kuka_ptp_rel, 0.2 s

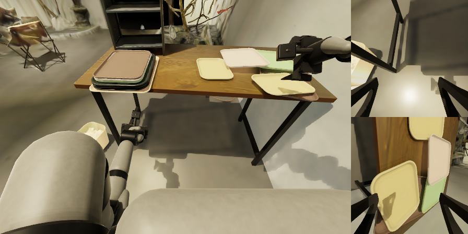R joints -76 85 -67 -110 9 9 -33, 547 -331 147, 70 12 -70, 71 -2 71, 90. L joints 7 13 0 -97 0 40 1, 584 279 -254, 73 14 -67, 1 -98 -19, 89. Torso joints 360. Base. Camera 63 59 375, 70 0 -71, 0 -100 1

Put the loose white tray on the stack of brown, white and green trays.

R: GRIP(89.3)
SET_base({forward 9.3, left 2.2, turn_left 0.12})
